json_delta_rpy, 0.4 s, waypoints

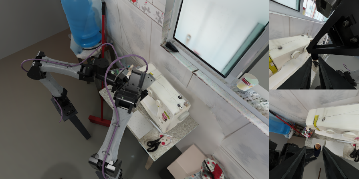R 335 -76 378, 53 46 -71, 19 -88 -43, 40. L 316 -59 351, 46 -87 -16, -81 -49 32, 16. Camera 42 -423 1096, 32 41 -85, 78 -62 0

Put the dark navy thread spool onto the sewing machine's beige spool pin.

{"right": {"position": {"x": 1.2, "y": -1.8, "z": -7.5}, "rotation": {"roll": 0.3, "pitch": 1.2, "yaw": 0.0}, "grip": 0.38}, "left": {"position": {"x": 0.0, "y": 0.0, "z": 0.1}, "grip": 0.14}}
